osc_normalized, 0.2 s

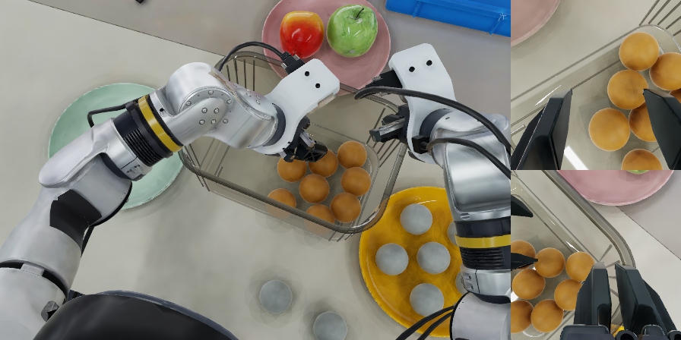R 397 -101 118, 43 40 -81, 67 -74 -1, 7. L 371 -13 69, 41 -41 -81, -58 -80 12, 51. Camera 68 -43 695, 35 12 -93, 33 -94 0

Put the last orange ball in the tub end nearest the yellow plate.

[0.000, 0.000, 0.000, 0.000, 0.000, 0.000, 1.00, 0.028, 0.212, 0.214, 0.013, -0.021, -0.135, -0.27]
